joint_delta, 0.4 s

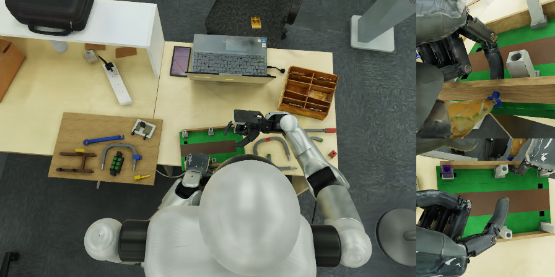R joints -52 -11 42 -63 -16 49 22, 372 -30 192, -65 62 -43, 75 58 -31, 55, tips 24 100 131, 18 160 138, 2 107 74, -19 110 78, -39 109 74. L joints -6 -5 -37 -88 -75 -19 31, 301 57 42, 2 -9 -100, -99 -13 -1, 18, tips 56 -116 112, 56 -141 128, 28 -105 67, 7 -114 72, -12 -119 68. Camera -21 46 1323, 33 1 -94, 3 -100 0

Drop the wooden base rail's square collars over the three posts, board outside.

R500500500500500500500505t500501500i500500500 L495499501523499520494482t500500500i500500500
